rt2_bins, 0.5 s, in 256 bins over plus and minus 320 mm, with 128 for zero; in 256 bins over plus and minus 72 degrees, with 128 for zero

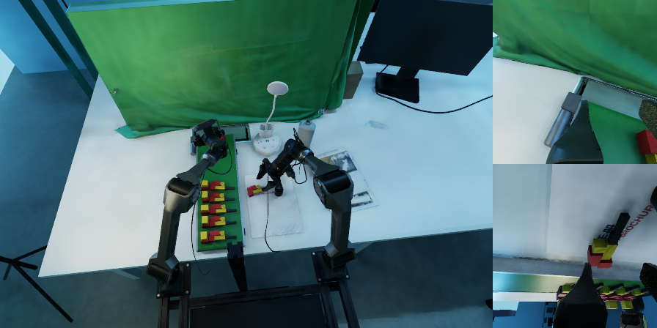R 330 -79 62, -19 53 -82, -96 -29 3, 60. L 588 164 109, 79 36 -49, 41 -91 -1, 61. Camera -173 15 1040, 53 -3 -85, -8 -100 -2

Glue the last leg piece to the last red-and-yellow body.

0 129 128 129 129 127 127 101 128 128 128 128 128 128 97
